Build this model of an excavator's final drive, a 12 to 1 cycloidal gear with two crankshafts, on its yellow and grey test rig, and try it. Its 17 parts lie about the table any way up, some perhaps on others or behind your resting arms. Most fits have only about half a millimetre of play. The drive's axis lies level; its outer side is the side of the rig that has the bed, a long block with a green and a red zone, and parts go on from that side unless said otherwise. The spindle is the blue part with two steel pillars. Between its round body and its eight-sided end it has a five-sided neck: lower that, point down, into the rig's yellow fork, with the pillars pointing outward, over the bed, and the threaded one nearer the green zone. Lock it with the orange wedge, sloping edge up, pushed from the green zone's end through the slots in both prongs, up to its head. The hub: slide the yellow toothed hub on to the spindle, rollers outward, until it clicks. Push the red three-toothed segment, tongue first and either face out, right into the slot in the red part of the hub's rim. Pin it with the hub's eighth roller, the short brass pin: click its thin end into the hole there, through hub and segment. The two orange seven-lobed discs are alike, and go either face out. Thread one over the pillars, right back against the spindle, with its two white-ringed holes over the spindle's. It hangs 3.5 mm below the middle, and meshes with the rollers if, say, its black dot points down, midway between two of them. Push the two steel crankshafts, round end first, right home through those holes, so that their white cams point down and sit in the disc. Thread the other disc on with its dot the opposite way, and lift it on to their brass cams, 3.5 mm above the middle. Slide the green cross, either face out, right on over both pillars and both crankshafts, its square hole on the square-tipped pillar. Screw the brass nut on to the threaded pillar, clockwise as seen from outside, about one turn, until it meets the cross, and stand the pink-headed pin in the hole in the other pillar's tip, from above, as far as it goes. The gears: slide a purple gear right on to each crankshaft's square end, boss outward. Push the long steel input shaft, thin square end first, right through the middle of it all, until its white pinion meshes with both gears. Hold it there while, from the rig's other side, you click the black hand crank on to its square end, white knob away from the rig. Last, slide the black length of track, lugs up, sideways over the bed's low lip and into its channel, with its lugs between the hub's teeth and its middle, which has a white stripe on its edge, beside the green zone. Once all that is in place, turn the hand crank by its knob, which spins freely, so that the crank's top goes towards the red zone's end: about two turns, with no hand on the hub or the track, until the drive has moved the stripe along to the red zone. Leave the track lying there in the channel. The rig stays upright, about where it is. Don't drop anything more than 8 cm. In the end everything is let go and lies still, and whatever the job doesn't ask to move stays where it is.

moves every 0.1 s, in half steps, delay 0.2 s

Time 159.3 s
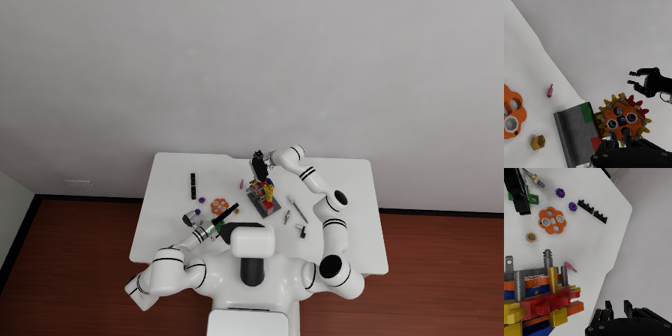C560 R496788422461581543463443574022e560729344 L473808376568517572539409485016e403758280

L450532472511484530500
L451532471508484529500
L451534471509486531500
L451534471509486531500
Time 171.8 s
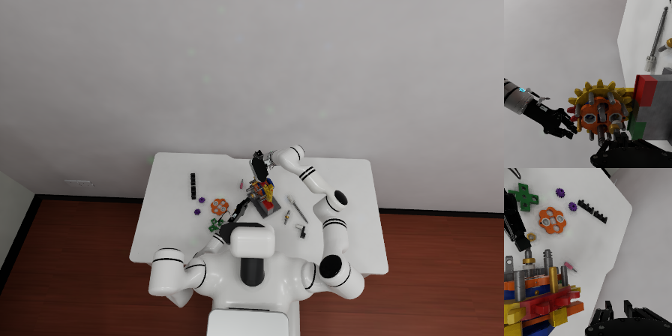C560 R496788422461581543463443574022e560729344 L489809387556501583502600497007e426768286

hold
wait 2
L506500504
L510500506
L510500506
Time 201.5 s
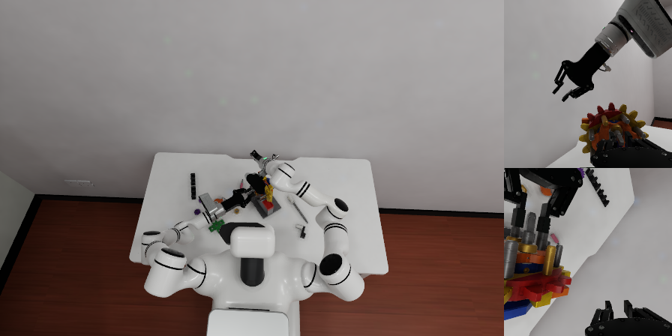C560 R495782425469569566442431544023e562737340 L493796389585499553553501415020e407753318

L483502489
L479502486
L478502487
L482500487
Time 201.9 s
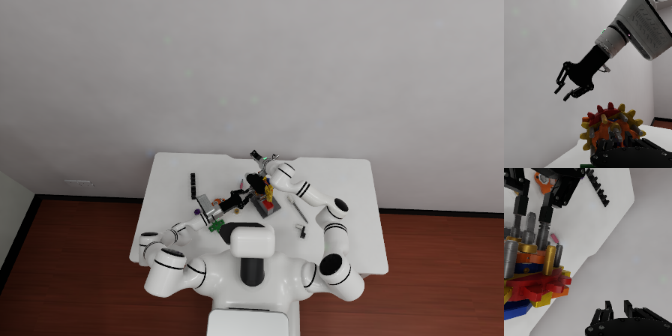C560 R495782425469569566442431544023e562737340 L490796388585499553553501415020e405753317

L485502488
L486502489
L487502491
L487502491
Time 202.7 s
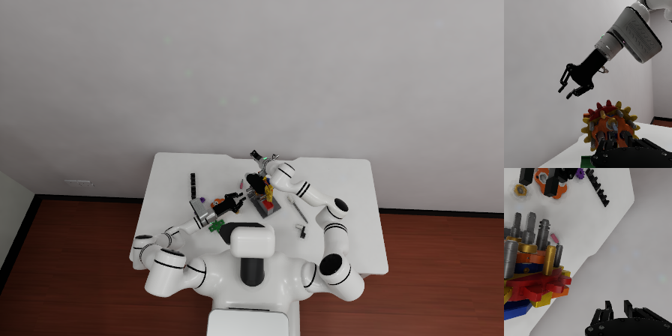C560 R495782425469569566442431544023e562737340 L484796384585499553553501415020e401752314

hold
hold
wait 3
L491514500488500511522
L481526503478498523522
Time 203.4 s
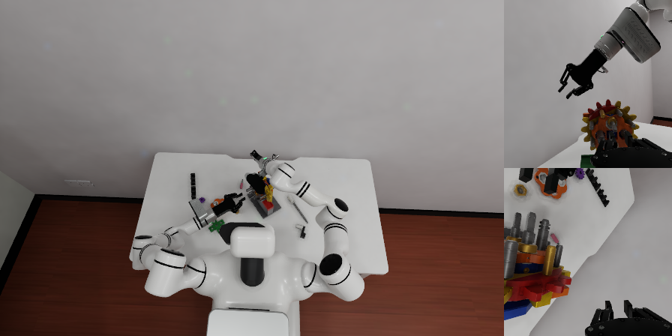C560 R495782425469568566442431544023e562737340 L483797384585500553553501415020e399750314

L471530508474494529513
L471532506474494529500
L471530506474496529500
L473528509474496529500
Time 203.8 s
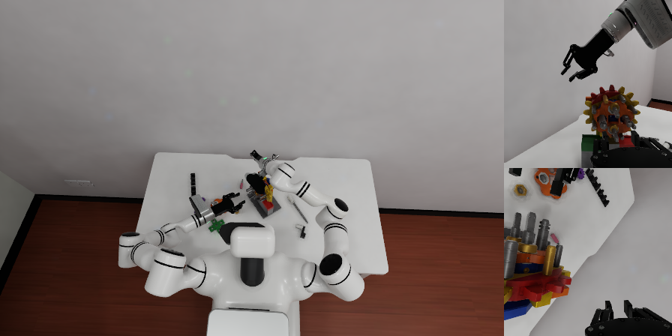C560 R495782425469568566442431544023e562737340 L480803383581524553556495417041e391741315

L474528506477496530500
L476528506477496530500
L475526508476496528500
L478524509476496528500
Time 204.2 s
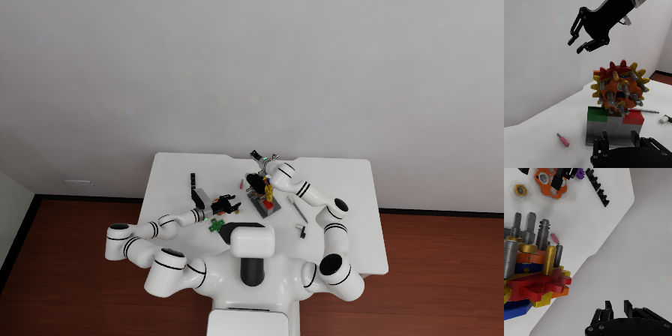C560 R495782425469568566442431544023e562737340 L474810384572550548560491420041e387730320

L477526507477496530500
L479524506479496529500
L479526506479496529500
L479526506477496530500
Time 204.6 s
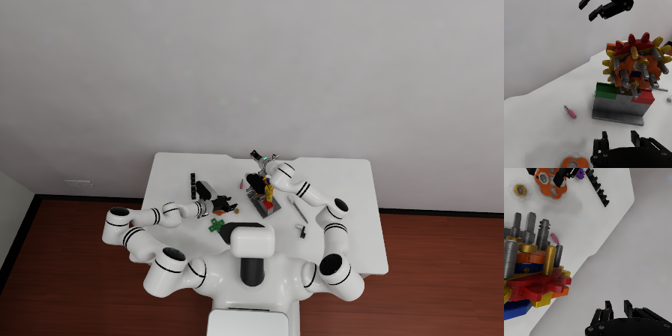C560 R495782425469568566442431544023e562737340 L469817385558571540565489425041e391718331

L479522511480494531500
L480518514481494530500
L486522507479496529500e696412580
L490518516481496530500
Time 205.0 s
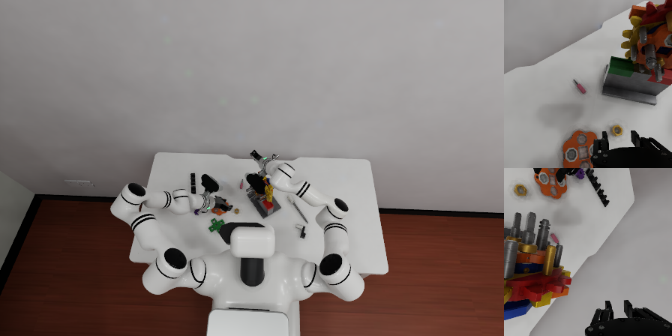C560 R495782425469568566442431544023e562737340 L462824384538588528572491431041e411706344

L502512517485504528500
L505514504488508524500
L500518496488506520500
L503512496492504511500
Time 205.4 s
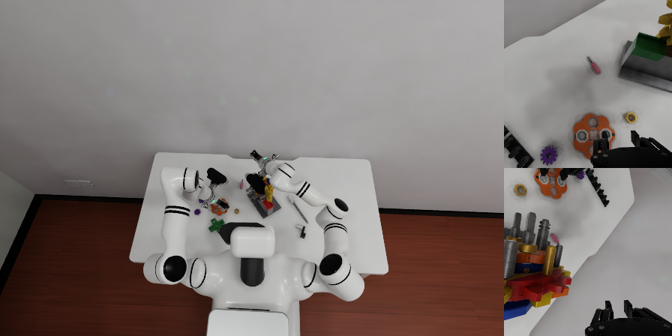C560 R495782425469568566442431544023e562737340 L458828387519597517578496437041e446698352

L501510497495506507500
L495510498492500511500
L494510501491500513500
L497512499492502511500
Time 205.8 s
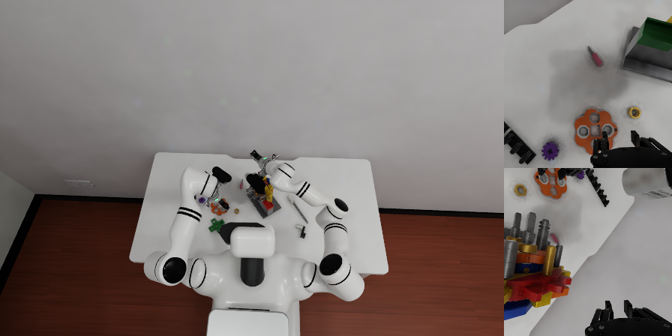C560 R495782425469568566442431544023e562737340 L457830386511599511579498438041e458703350

L495512498492500511500
L496510497495500507500
L503506496
hold
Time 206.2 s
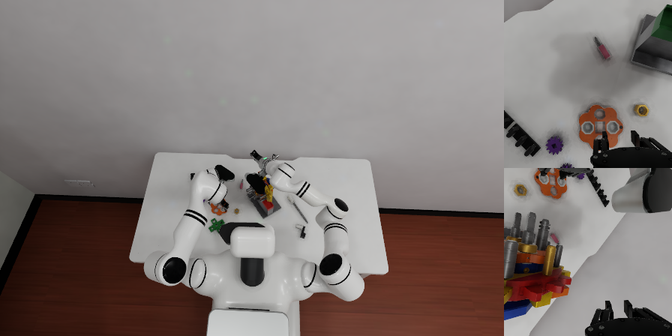C560 R495782425469568566442431544023e562737340 L456832387504600506579501439041e463708348

hold
hold
L500518500
L500532500
L501526497
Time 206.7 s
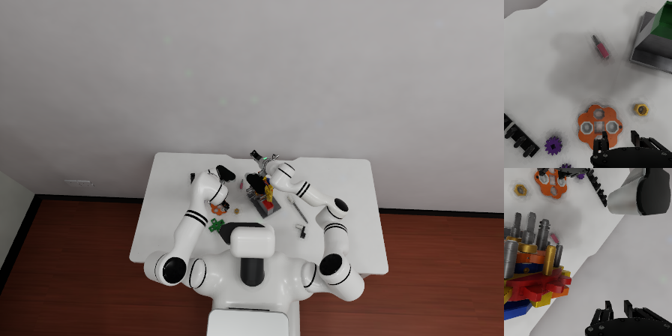C560 R495782425469568566442431544023e562737340 L456833387504600506579501438041e463710348

L500522500
L501522502
L501522497
L500512500
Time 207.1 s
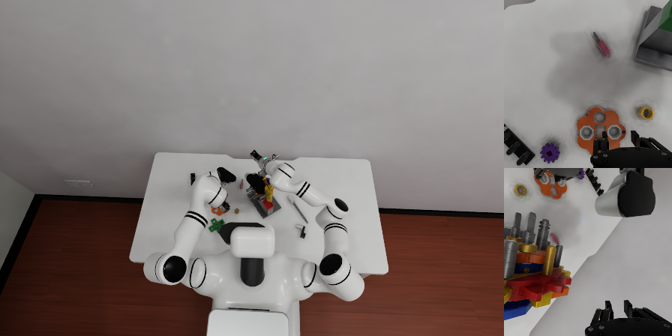C560 R495782425469568566442431544023e562737340 L457838387504600506579501438041e462714347

L500512500
L500514500
L499512498
L500510500e487508505
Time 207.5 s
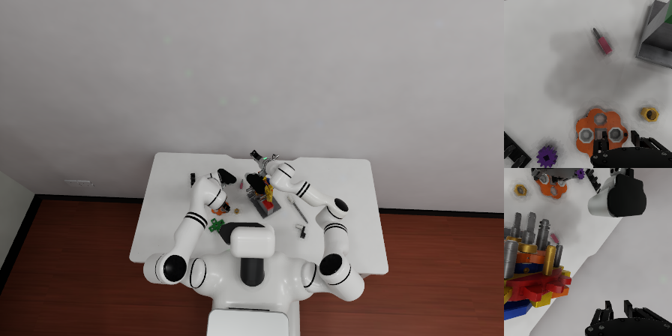C560 R495782425469568566442431544023e562737340 L457841387504600506579500438041e461718347

L501512502e486510503
L502508504
L501504502500500500494
L500502500500500500494
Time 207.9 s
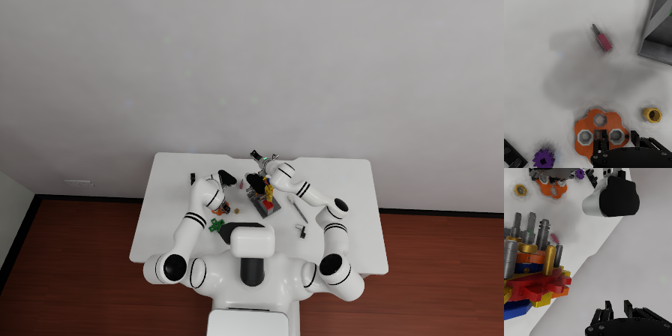C560 R495782425469568566442431544023e562737340 L457843387504600506579500438041e460719348

L499500498500500500461
L499500498500500500464
L500500500500500500466
L502500499500500500467
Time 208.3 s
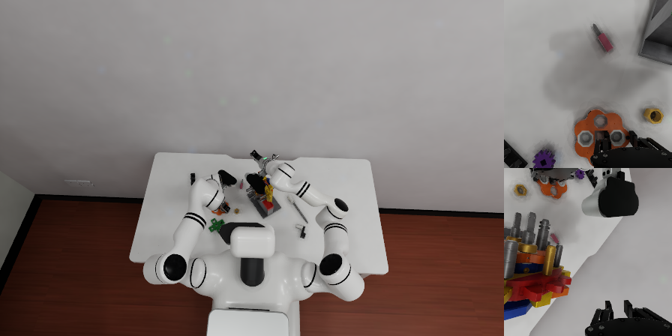C560 R495782425469568566442431544023e562737340 L457844387504600506579501438035e460720348

L500500500500500500467
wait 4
L500490500
L500478500
L503456505
L502444508
L503462510
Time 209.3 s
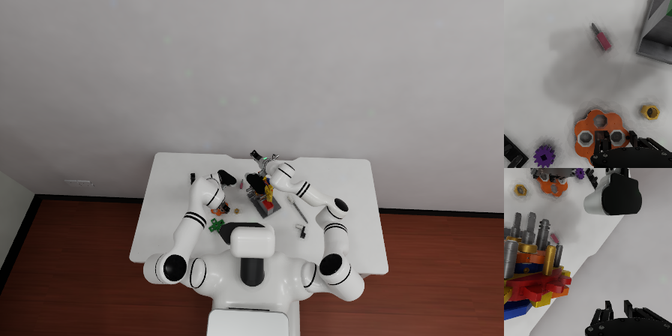C560 R495782425469568566442431544023e562737340 L456841386504600505579500438035e460717348

L501486506
hold
hold
hold
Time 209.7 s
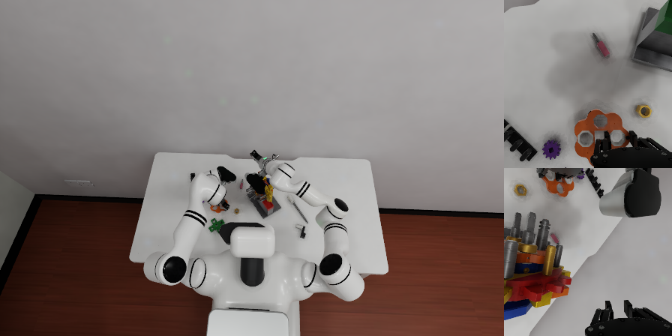C560 R495782425469568566442431544023e562737340 L456835387504600506579501438035e461710349

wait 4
L509488500503492487490
L517478498505482475490
L514472502508474471490
L512474501508472471490
L510474502508472471490
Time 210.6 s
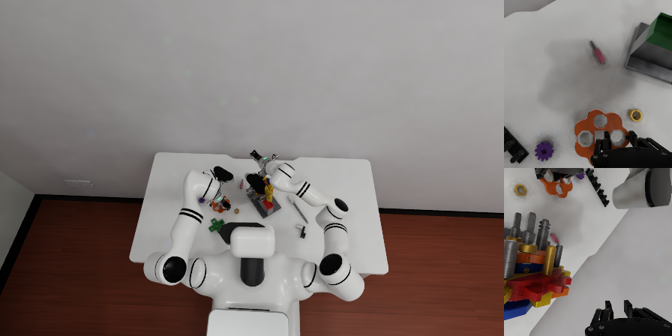C560 R495782425469568566442431544023e562737340 L460832386515598509582493443034e455706350

L510474502508472471490
L510474502507472470490
L507474501505470470490
L503476501503470471490
